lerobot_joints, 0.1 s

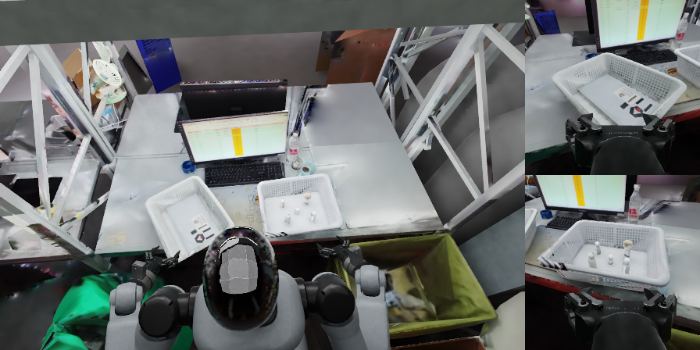R joints -121 72 70 134 19 -33 -38, 293 -339 162, 75 23 -62, 28 -96 -1, 95. L joints 129 -71 -74 -136 -28 31 29, 301 343 177, 78 -20 -59, -26 -96 -2, 93. Camera -136 -29 1316, 57 -4 -82, -7 -100 0
{"right_j1.pos": -120.8, "right_j2.pos": 72.2, "right_j3.pos": 70.4, "right_j4.pos": 134.0, "right_j5.pos": 18.8, "right_j6.pos": -33.3, "right_j7.pos": -38.5, "right_grip.pos": 93, "left_j1.pos": 129.4, "left_j2.pos": -70.8, "left_j3.pos": -73.8, "left_j4.pos": -136.3, "left_j5.pos": -27.6, "left_j6.pos": 30.7, "left_j7.pos": 29.4, "left_grip.pos": 91}

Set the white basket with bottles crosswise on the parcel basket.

{"right_j1.pos": -118.0, "right_j2.pos": 70.4, "right_j3.pos": 70.1, "right_j4.pos": 133.0, "right_j5.pos": 19.6, "right_j6.pos": -36.4, "right_j7.pos": -38.1, "right_grip.pos": 59, "left_j1.pos": 127.5, "left_j2.pos": -69.2, "left_j3.pos": -69.7, "left_j4.pos": -138.7, "left_j5.pos": -29.0, "left_j6.pos": 34.4, "left_j7.pos": 23.8, "left_grip.pos": 59}
